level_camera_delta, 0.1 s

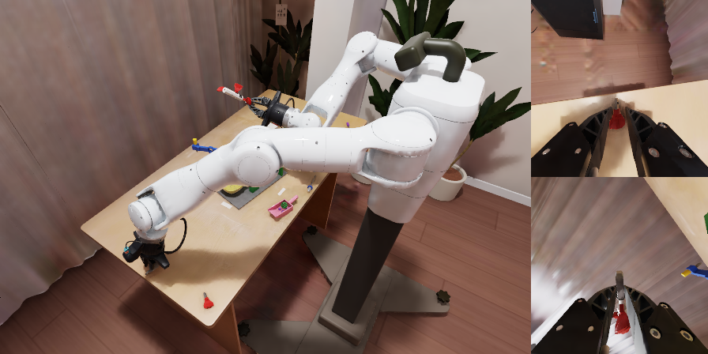R -60 573 995, -85 -7 53, -43 68 -60, 10. L -348 830 481, -27 96 -7, -74 -16 65, 24. Camera 856, 0 69 72, 100 0 0

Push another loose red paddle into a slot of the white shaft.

R500500500500500500490 L499508499500500500499
